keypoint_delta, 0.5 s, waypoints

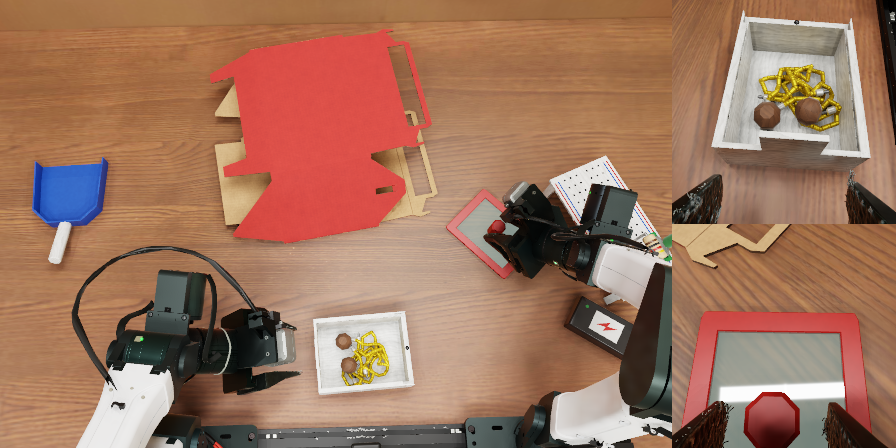R 268 883 303, -51 71 48, 69 1 72, 43. L -67 820 100, 79 61 7, 11 -3 -99, 60. Camera 910, 0 94 33, 100 0 0

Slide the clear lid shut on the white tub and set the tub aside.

R496507502497499497504501503 L502498500503495495505493505
